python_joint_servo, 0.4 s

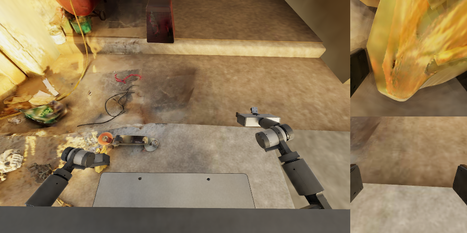R joints 111 -91 73 76 -10 -52 -158, 614 -387 223, 72 0 -70, 0 -100 0, 86. L joints -81 -91 102 -85 7 68 -24, 396 424 23, 15 3 -99, 19 -98 -1, 77. Torso joints 61. Base. Camera 150 -2 895, 56 0 -83, 1 -100 0
right.servo_j([1.935, -1.588, 1.269, 1.323, -0.183, -0.916, -2.762])
right.gripper.move(0.086)
left.servo_j([-1.413, -1.583, 1.774, -1.476, 0.114, 1.185, -0.419])
left.gripper.move(0.077)
torso.move(0.061)
base.move(0.000, 0.000, 0.000)

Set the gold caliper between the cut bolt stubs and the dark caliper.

left.servo_j([-1.331, -1.517, 1.720, -1.644, 0.041, 1.256, -0.353])
left.gripper.move(0.037)
